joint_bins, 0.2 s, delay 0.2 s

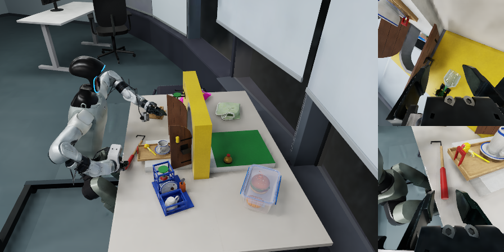R joints 33 -89 15 -25 35 -25 26, 136 -138 49, 28 78 -56, 95 -32 2, 37. L joints -33 92 -60 -23 72 18 7, 324 163 115, 82 -49 -29, 33 82 -47, 63. Camera 367 -1108 909, 6 82 -57, 100 -8 0

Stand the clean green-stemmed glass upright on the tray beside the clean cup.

128 128 128 128 128 128 128 116 127 116 130 159 143 142 152 196
